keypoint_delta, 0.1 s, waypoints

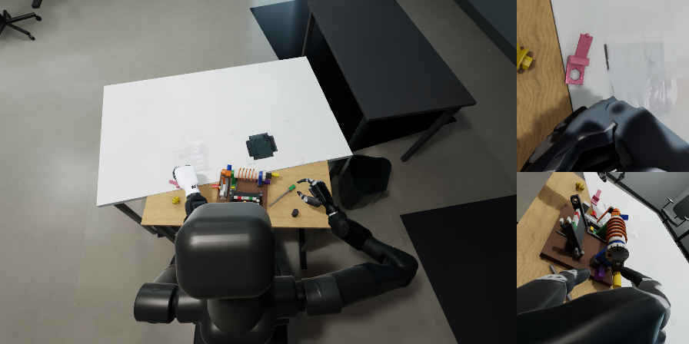R 181 959 442, -92 30 24, 2 -59 81, 32, tips -22 104 164, -24 156 181, -27 98 112, -46 102 113, -63 103 107. L -307 1005 519, -22 87 43, -6 -46 89, 29, tips 47 109 158, 49 162 162, 42 111 103, 62 113 95, 77 117 89. Camera 1125, 1 88 47, 100 -2 0

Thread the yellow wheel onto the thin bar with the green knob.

R501501501499502495499496502t500501499i500498500 L453496504534512495563509487t500501500i500499500r500500500
